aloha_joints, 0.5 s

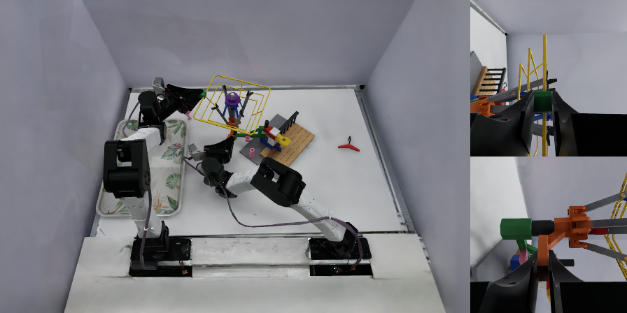R joints 61 147 89 57 70 -91, 400 71 96, 99 -15 -2, 2 3 100, 10. L joints 2 106 64 45 44 -90, 494 179 261, 74 -67 2, -1 1 100, 18. Camera -173 54 959, 50 0 -87, -1 -100 0
[0.030, 1.854, 1.109, 0.777, 0.765, -1.575, 0.21, 1.070, 2.562, 1.556, 0.999, 1.228, -1.586, 0.12]

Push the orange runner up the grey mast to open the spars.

[0.030, 1.854, 1.109, 0.777, 0.765, -1.575, 0.00, 1.072, 2.539, 1.572, 1.024, 1.247, -1.607, 0.00]
